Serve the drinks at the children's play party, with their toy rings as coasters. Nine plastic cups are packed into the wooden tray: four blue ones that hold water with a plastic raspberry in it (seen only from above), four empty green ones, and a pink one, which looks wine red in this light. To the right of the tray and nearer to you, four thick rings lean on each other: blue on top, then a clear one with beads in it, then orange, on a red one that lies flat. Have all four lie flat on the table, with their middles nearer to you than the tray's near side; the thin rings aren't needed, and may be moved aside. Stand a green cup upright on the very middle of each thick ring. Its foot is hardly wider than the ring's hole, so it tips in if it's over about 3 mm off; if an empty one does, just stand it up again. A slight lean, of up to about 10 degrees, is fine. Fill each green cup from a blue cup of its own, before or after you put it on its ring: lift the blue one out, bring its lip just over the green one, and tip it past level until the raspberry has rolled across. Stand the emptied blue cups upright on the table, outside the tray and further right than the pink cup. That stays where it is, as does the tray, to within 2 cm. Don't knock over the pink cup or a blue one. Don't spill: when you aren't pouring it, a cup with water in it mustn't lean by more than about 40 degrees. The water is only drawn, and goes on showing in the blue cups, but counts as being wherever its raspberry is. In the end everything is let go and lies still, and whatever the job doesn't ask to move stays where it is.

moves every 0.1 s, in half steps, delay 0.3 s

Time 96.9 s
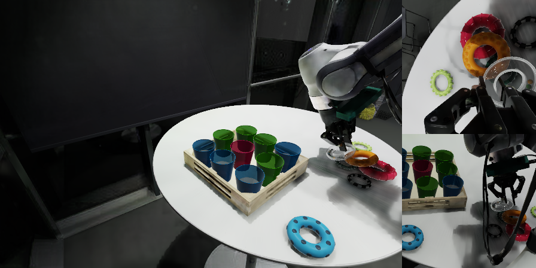C530 R619597389545588484416535458022e636468313

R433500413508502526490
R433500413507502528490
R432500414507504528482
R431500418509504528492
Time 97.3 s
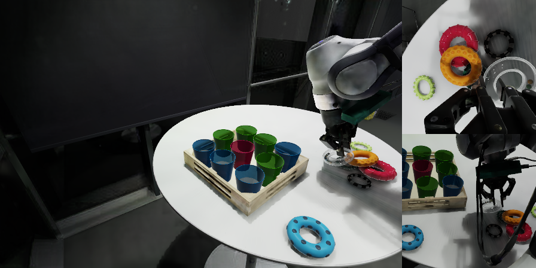C530 R609596377535593488413528459018e638461305

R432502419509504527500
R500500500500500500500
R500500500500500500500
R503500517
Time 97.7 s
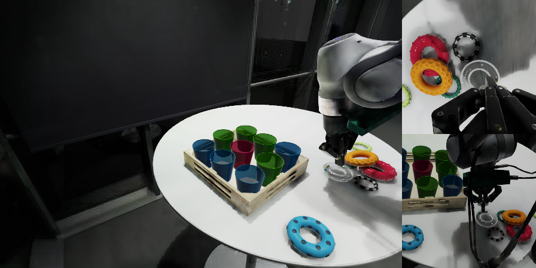C530 R599598366522597492410518461000e639456299

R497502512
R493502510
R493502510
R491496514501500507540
